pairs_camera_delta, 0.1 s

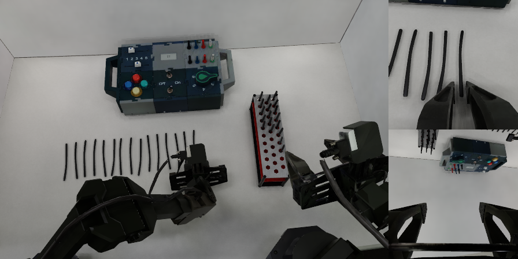R 200 39 582, -29 -44 85, -95 27 -18, 71. L 4 96 971, -8 -38 92, 99 -13 4, 14. Camera 931, -2 -43 -90

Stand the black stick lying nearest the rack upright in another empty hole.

R: position x=+0 y=+0 z=+0 | L: position x=+0 y=+1 z=+3 rotation rx=-0.4 ry=+0.3 rz=-0.6 grip=+1
